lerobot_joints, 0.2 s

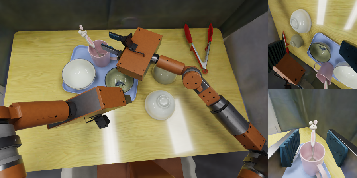R joints -84 105 -131 87 40 -26 134, 521 133 181, 49 86 -12, 87 -50 1, 43. L joints -97 -82 148 -145 -14 108 99, 304 126 184, 22 -50 -84, -14 83 -54, 88. Camera 207 105 629, 30 -9 -95, -8 -99 7
{"right_j1.pos": -83.5, "right_j2.pos": 104.6, "right_j3.pos": -130.7, "right_j4.pos": 87.3, "right_j5.pos": 40.1, "right_j6.pos": -26.3, "right_j7.pos": 133.5, "right_grip.pos": 48, "left_j1.pos": -97.2, "left_j2.pos": -82.0, "left_j3.pos": 147.5, "left_j4.pos": -145.4, "left_j5.pos": -14.4, "left_j6.pos": 108.4, "left_j7.pos": 99.3, "left_grip.pos": 100}

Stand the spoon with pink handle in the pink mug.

{"done": true}
